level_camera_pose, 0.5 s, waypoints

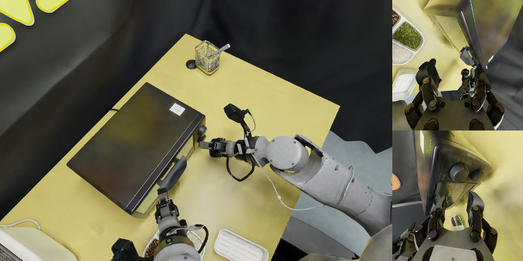R 29 616 242, -78 55 31, 61 77 17, 49. L -72 553 56, -22 78 59, -28 -63 72, 83. Camera 765, 0 90 43, 100 0 0
R507654310422555531561577517049 L482638264478578559472437572083

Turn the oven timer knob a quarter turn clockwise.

R511659312425552540565565539050 L489645277466582546452443566084
